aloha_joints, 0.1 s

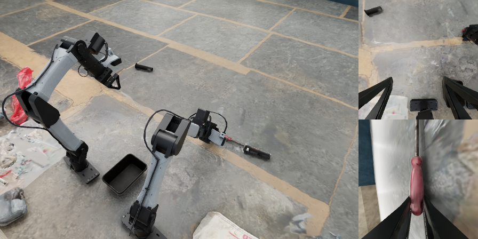R joints 14 132 84 4 22 93, 569 -140 17, 74 -21 -64, -67 -12 -73, 24. L joints 13 78 100 -86 7 11, 273 255 310, 46 -1 -89, 0 -100 2, 98. Camera -164 -534 937, 53 47 -71, 67 -75 0
[0.231, 1.359, 1.752, -1.499, 0.120, 0.198, 1.00, 0.237, 2.300, 1.458, 0.077, 0.389, 1.617, 0.24]

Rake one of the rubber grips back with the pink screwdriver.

[0.231, 1.359, 1.752, -1.499, 0.120, 0.198, 1.00, 0.223, 2.122, 1.192, 0.142, 0.446, 1.561, 0.00]
